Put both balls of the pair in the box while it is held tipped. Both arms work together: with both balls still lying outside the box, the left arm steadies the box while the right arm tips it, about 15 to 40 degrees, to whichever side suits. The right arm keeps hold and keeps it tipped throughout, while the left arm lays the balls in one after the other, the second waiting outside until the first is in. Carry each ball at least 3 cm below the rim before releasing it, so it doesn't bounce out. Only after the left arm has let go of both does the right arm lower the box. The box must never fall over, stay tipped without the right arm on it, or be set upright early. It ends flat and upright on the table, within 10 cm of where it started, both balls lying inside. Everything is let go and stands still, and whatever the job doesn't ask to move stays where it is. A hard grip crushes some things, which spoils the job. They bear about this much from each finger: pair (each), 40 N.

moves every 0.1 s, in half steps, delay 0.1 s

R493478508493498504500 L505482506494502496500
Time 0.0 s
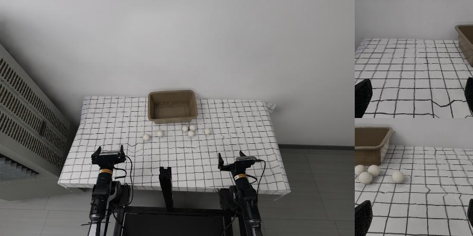C557 R569724345492533594600498509100 L421717351493526596600501507100

R486456516486496507500 L511464513487502493500
R473424540478494513500 L520438535476504487500
R465408560473492518500 L527422554470506484500
R464418571475492517492 L533432566470506484493
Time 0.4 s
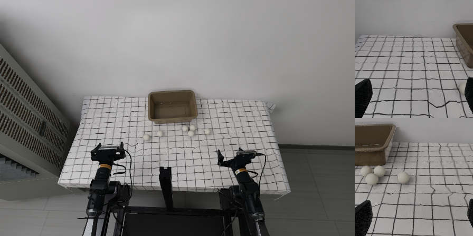C557 R566715349487544589599506512100 L424709356496537593600498505100

R465438573479494515492 L532448569472504485493
R469454571480494514500 L531464567472502485500
R468464574482492513492 L530474570473502487491
R468470579483492511492 L529482573475502490491
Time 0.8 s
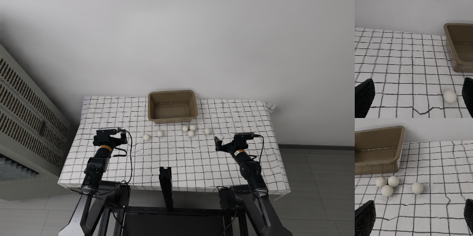C557 R560706361479553582598517514089 L429700367501551586600491504090

R471476581485494510500 L531486572478504491500
R474484582485496510492 L534494573478504491492
R472492583485496510492 L535500574478504491492
R469496582486494512500 L537506573478504491500
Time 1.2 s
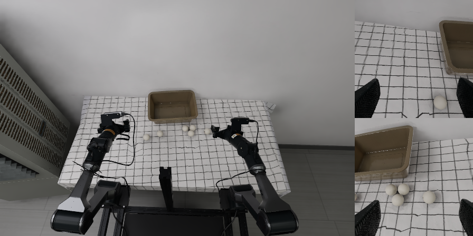C557 R555703375474560576596525513078 L433699379505561579599486504079

R470504584487494511491 L537514573479504493492
R469508582487494511492 L538520573479504493492
R471510581489496510500 L539522570481502494500
R470518580488496508492 L539526570481502494491
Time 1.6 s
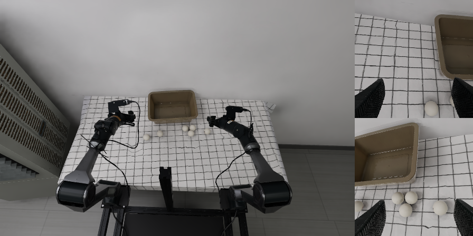C557 R551706388468565569594533512071 L439702391509570571599484504071

R470524580488496508492 L540532567481502494492
R469528578489496510495 L538534564481502494500
R469532573489496510491 L539540561481502494492
R469536571489494510492 L541544560481500494492
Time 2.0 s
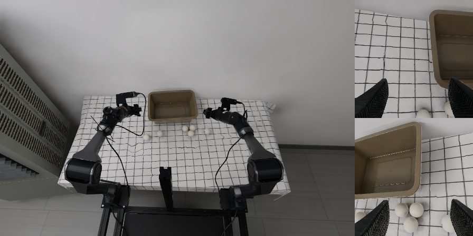C557 R547712401464568564592539510059 L445708402511577563598482504060

R468538570489494510500 L542546557481500494500
R469542567491494509500 L540550554481500494500
R469546564492496511500 L540552549483502493500
R470544557493496508500 L537552544484502495500
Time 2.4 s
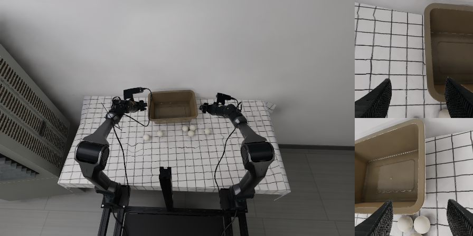C557 R542720412460570559589545508056 L451716412513582555598481506056

R478530542495496507500 L529538530489502496500
R481524534496496506500 L525532523490500498500
R483522529497496504500 L521528521492500497500
R484522526497496504500 L521526519492500497500
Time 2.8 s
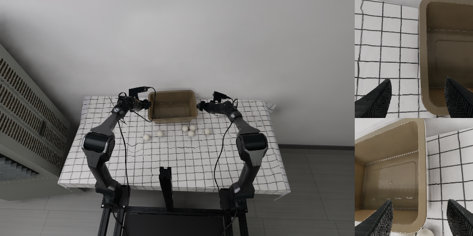C557 R540726419457571556587548506056 L455722416514585550598480506056

R487518522 L516524514492500497500
R487512518 L517520512494500496500
R487508515501496502500 L516516510494500496500
R489508514499496503500 L513514509
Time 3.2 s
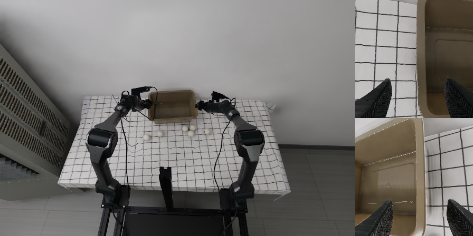C557 R538730421456571555587549506056 L456726418515587548598480507056

R489508514 L513514509
R488508512 L513514507496500497500
R490506512 L513512507
R493500508 L512506505
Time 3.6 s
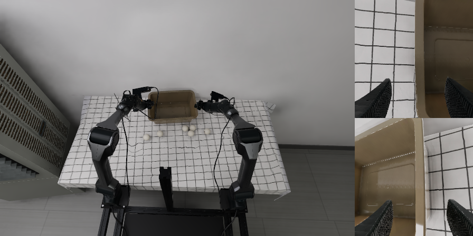C557 R538732423455571554586550505056 L457728419515587546598480507056

R494496505 L509502504
R496494504 L508500503
R496494504 L505500502
R496494504 L505502502
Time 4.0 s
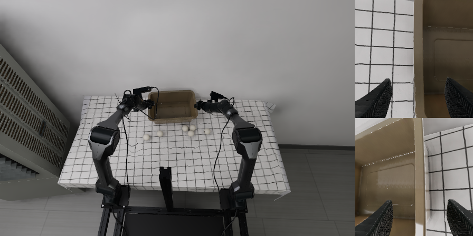C557 R537732423455571554586550506056 L458728420515587546598479507056

R495494503 L505502502
R496498502 L505502502
L504500500
hold
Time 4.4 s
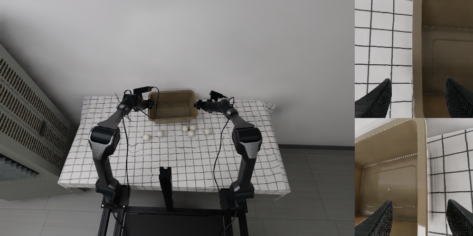C557 R537732424454571554586550507056 L458728420516587546597479507056

hold
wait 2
R496512509499502503500 L502514508
R491524518 L504528516
R484536526 L506542526
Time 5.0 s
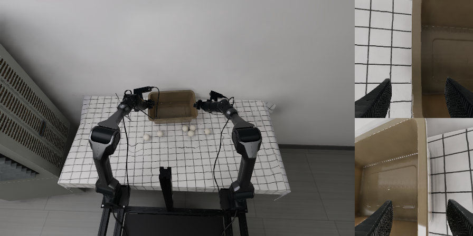C557 R535735425453571553585552506055 L459732421516588544597479508056

R484538530 L507544532503502501500
R486534529501504497500 L507538532
R493520521 L505522524
R495514521 L504514522
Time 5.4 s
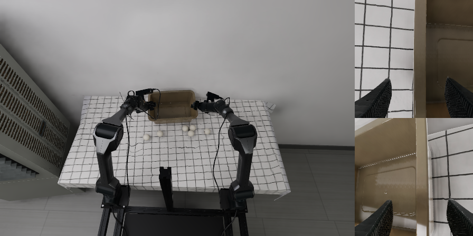C557 R532740428453571553585552506055 L459738423516589543597479508056

R496512520 L506512521
R497514517 L506512521
R498514514 L505512520
R498512514 L504512518
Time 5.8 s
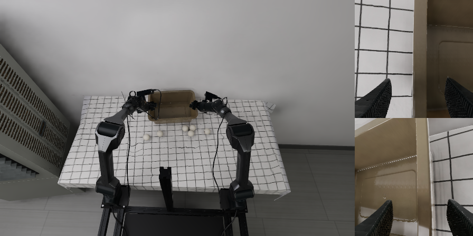C557 R531742430454571553585552505055 L460741425516589543597479508056

R501508511 L503504514
R501508511 L503504514
R500508513 L504506516
R500506513 L504506516
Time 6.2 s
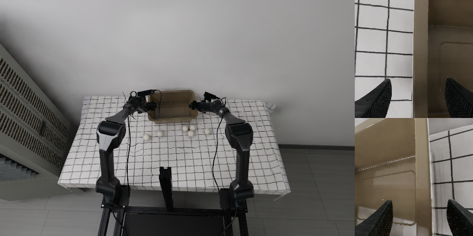C557 R530744432454571553586551506055 L460743427516589543597479508056

R503504510504504498460 L502502513504502500460
R505502506502504499460 L501498511504502500460
R506500504502502499460 L500494509504502500468
R505500502502502499478 L499494507504502500486
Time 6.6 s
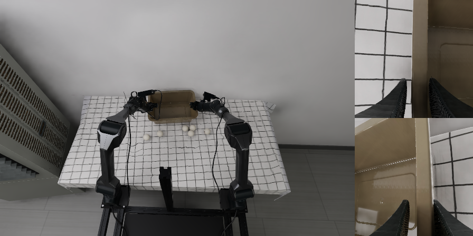C557 R530745433454571553586551505012 L461744427516589543597479508014

R504500503501502497488 L501496506504502500495
R504500503501502497488 L501496506504502500495
R504500503502502499488 L500496504503502501495
L500496504503500501504
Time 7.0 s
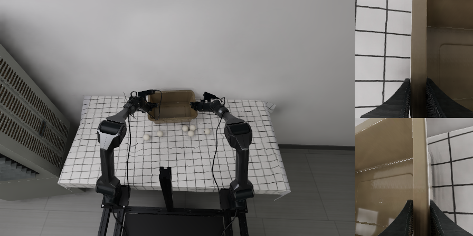C557 R530745433454571553586551505012 L461744428516588544597478507014

L499496503
L501496502
hold
hold
R499490498501500493490 L498498501502500495500
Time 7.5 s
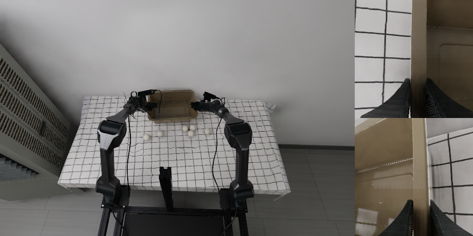C557 R530745433455571554586551505012 L461744428516588544597478507014

R495478498501500488490 L496500500502500490500
R488458499502500481490 L488504499503500483500
R479444499503498474490 L486506498501500475500
R472436498502498468490 L482508495501500470500
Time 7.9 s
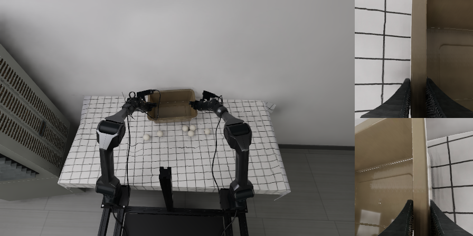C557 R529740433461574555590544504012 L460745428523586546596471506014

R471436496501498466490 L484510495500500469500
R479454495499498476490 L490508494500500478500
R483464493498498479490 L492508493501500479500
R486468494498498479490 L495508494499500480500
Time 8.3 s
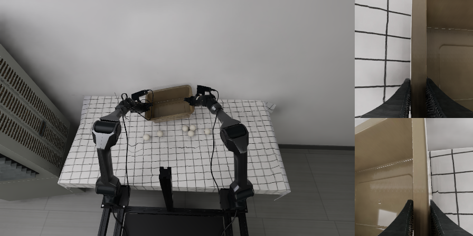C557 R525732434472578556595531505012 L457746429534581547591458507014

R483468493498500479490 L495508494499500480500
R485474492497500481490 L496508493498502483500
R489488492496500487490 L498508492498502487500
R491494491496498488490 L500508491497502490500
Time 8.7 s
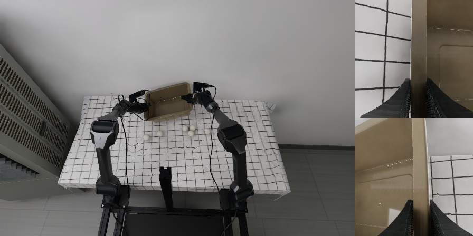C557 R522726434479579557597522506012 L456746429541578548587451506014

R491494491496498488490 L500508491497502490500
R491492491496500487490 L500508491496502488500
R489490492496500487490 L500508491496502488500
R489490492496500487490 L500508491496502488500
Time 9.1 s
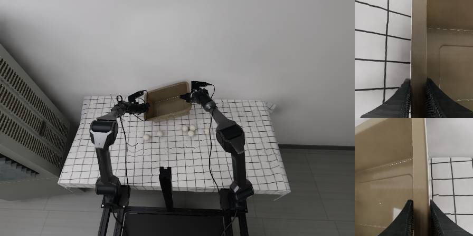C557 R521724434482580557598518506012 L455747429544576549585447506014

R494494492496500488490 L500506491497502490500
R496500491496500491490 L503506492498502492500
R498502492496498493490 L504504491497502495500
R501504493495498494490 L504504491497502495500
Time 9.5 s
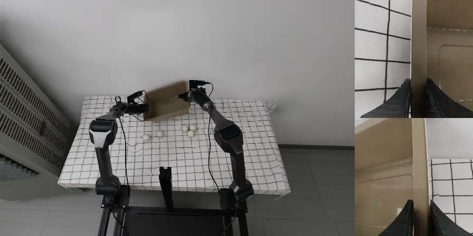C557 R520723434484580557599515506012 L455747429545574549583445506014

R501506493496498496490 L503504492
R501506493496500496490 L503504492
R501506493496500496490 L502502495
R501506493 L502502495
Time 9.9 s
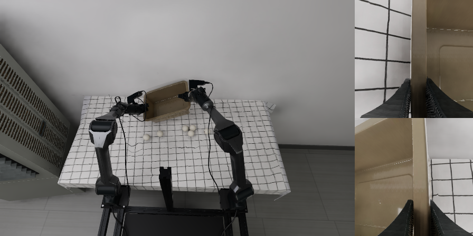C557 R520722433485581557599515506012 L455747428546574549583444506014

R502506495 L503502496
R503506496
R503506496
R501506497
R502506499
R502504499
R500504500
R502504499
R502504499
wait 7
L499500498498500501532
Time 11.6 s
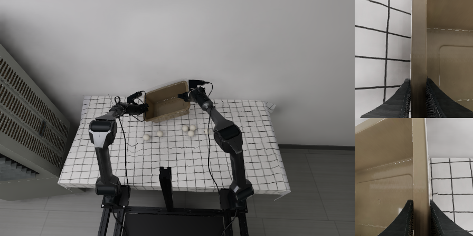C557 R520722433485581556599514506012 L455747428547574548582444506014

L499500498498500501532
L498500501501500502520
L496500504
L496500504
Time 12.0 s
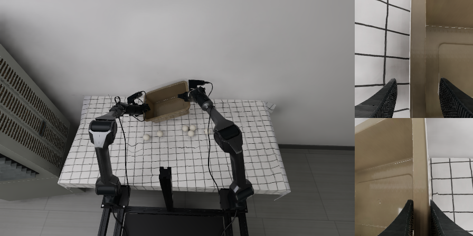C557 R520722433485581556599514506012 L456748428548574547582443506044

L496500504
L496500504
L486482494501502506500
L476466483500508513500
L470448466499514521500
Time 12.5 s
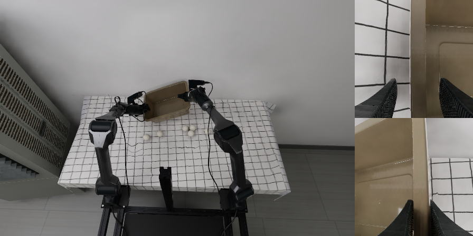C557 R520722433485581556599514506012 L454747427546576546584446504044

L466434454498518523500
L476444438496520524500
L483462426495520525500
L495480413494520528508
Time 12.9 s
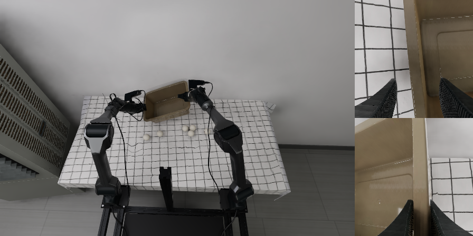C557 R520722433485581556599514506012 L450737419540582542591459495044

L503490407494520528508
L511494414495518525500
L512498416496518524507
L513500413495518525507
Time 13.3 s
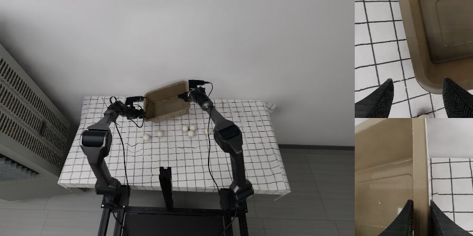C557 R520722433485581556599514506012 L451736405532588536595472485054

L510500426497514521500
L510516435498514523500
L511528441500514522500
L510530453502514521500
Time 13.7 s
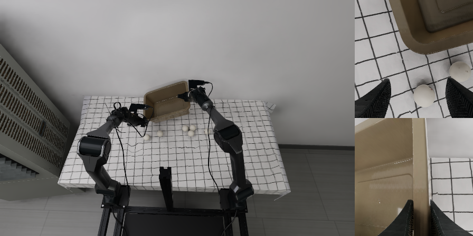C557 R520722433485581556599514506013 L453738393523593530596484475058

L508526462504512518500
L508520471504508513500
L506516477504506512500
L505512482504504509500
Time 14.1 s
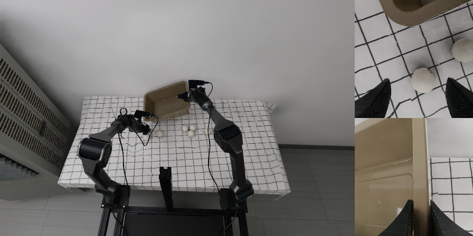C557 R520723433485581556599514506013 L455743386517594528595493469058

L504508485504504507500
L503508487504504507500
L504506489503502505500
L504506489504502504500
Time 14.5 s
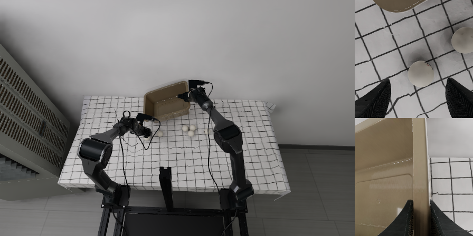C557 R520723433485581556599514506013 L455745384514595528594497466058

L504508489504502504500
L503504492
hold
hold
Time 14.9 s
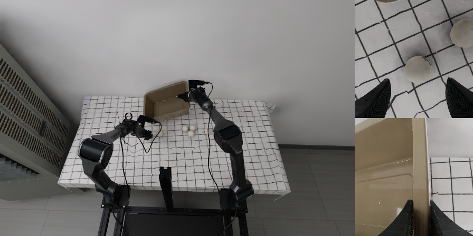C557 R520723433485581556599514506013 L456746382512595528594499465058

L499496503
L499496503
hold
hold
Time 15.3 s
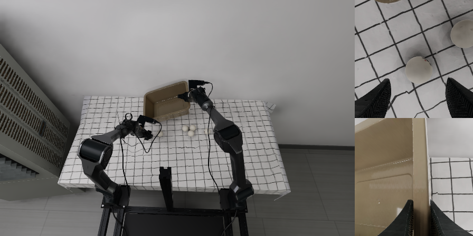C557 R520723433485581556599514506013 L456746382512595529594499465058

hold
hold
hold
L504518503
L506536508
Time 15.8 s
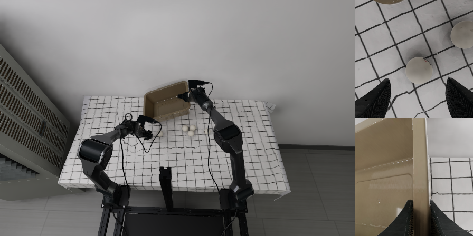C557 R520723433485581556599514506013 L456746382512595530594499465058

L505534506
L504538507
L504538507
L504540507
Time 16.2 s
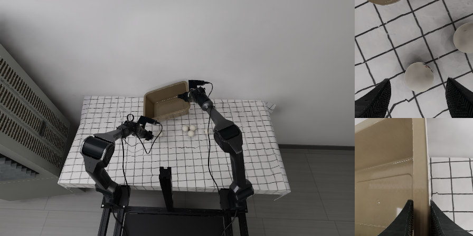C557 R520723433485581556599514506013 L456750384512594531594500465058

L505536506
L504530504
L503524501
L503522501
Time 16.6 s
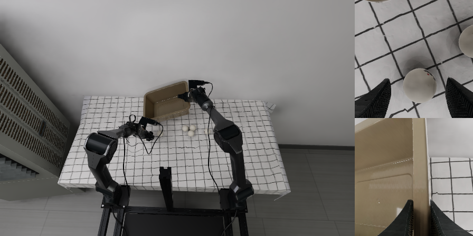C557 R520723433485581556599514506013 L457754385512594531594500465058

L504524503
L504526503
L503524501
L503518501496500502495
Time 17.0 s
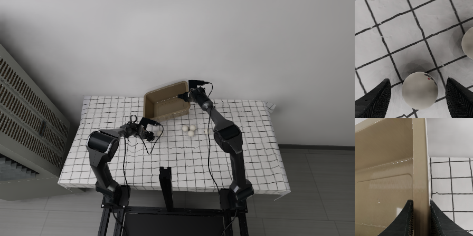C557 R520723433485582556599514506013 L457757386512594531594500465058

L500512500496500502495
L500510500498502501492
L500508500498502501492
L500508500498500501492
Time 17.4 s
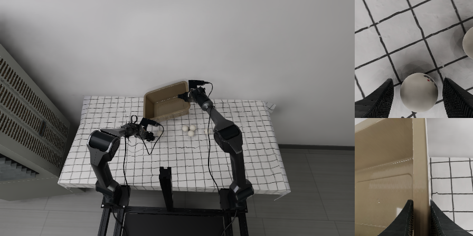C557 R520723433485582556599514506013 L457758386512595531594500465048

L500506500498500501492
L501504502498500501492
L501500502500500500492
L502498504500500500492
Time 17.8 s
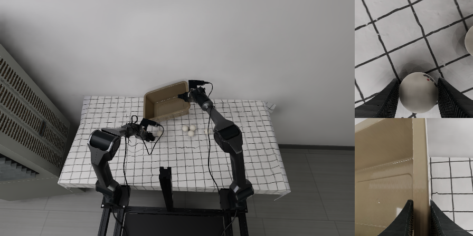C557 R520723433485582556599514506013 L457759385511595530594500465038

L501498502500500500492
L501498502500500500495
L500500500500500500495
L500500500499500498506
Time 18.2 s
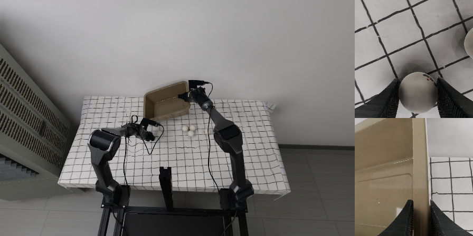C557 R520723433485582556599514506013 L458758386511595530594500465038

hold
hold
hold
hold
